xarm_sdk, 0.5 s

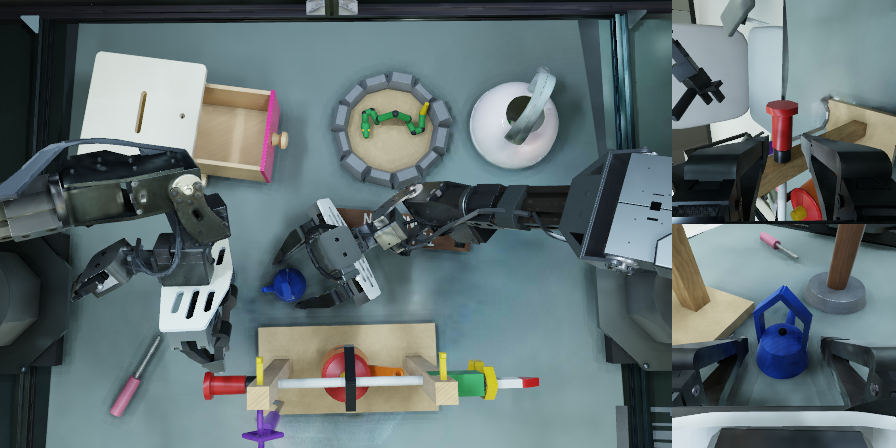R 21 58 20, -44 82 -38, 88 47 1, 61. L -63 123 203, -77 -1 -64, 64 2 -77, 23. Camera 2 -8 858, 12 0 -99, -1 -100 0
right.set_servo_cartesian([20.8, 57.6, 20.0, 178.8, -67.6, 119.4])
right.set_gripper_position(832)
left.set_servo_cartesian([-62.8, 122.8, 202.6, -129.8, -0.5, 91.0])
left.set_gripper_position(319)

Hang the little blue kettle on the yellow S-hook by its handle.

right.set_servo_cartesian([20.6, 57.6, 19.6, 179.8, -67.6, 118.4])
right.set_gripper_position(0)
left.set_servo_cartesian([-62.8, 122.7, 202.6, -129.8, -0.5, 91.1])
left.set_gripper_position(330)
